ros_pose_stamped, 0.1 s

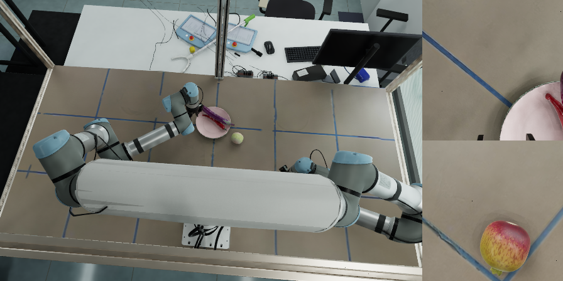R 239 -438 110, 0 0 -100, -78 -62 0, 87. L 588 132 141, 0 1 -100, 64 -77 -1, 49. Camera -165 -14 1645, 37 2 -93, 7 -100 1
right_pose: {position: {x: 0.2387, y: -0.4376, z: 0.1100}, orientation: {x: 0.900, y: -0.435, z: -0.001, w: 0.000}}
right_gripper: {position: 0.0872}
left_pose: {position: {x: 0.5876, y: 0.1322, z: 0.1415}, orientation: {x: -0.941, y: -0.339, z: 0.000, w: 0.003}}
left_gripper: {position: 0.0486}

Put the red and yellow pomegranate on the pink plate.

right_pose: {position: {x: 0.2343, y: -0.4381, z: 0.1081}, orientation: {x: 0.897, y: -0.442, z: -0.001, w: 0.000}}
right_gripper: {position: 0.0876}
left_pose: {position: {x: 0.5329, y: 0.2313, z: 0.1644}, orientation: {x: -0.972, y: -0.235, z: 0.000, w: 0.003}}
left_gripper: {position: 0.0484}
